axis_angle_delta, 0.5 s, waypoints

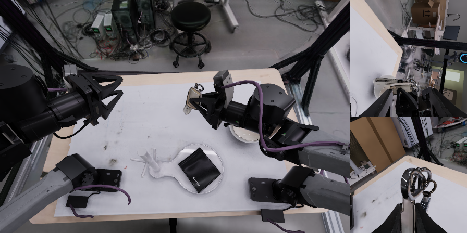R 213 -23 207, 44 88 -20, 81 -48 -34, 11. L 191 168 289, 73 -59 -35, 28 -22 93, 36. Camera -35 7 616, 43 5 -90, 6 -100 -3

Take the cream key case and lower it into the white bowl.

right position: -2.3 -6.2 -1.2; rotation: -0.91 0.39 0.11 28.3; gripper: 0.0
left position: -0.6 0.2 -0.4; rotation: 0.39 0.65 -0.65 2.5; gripper: 3.6
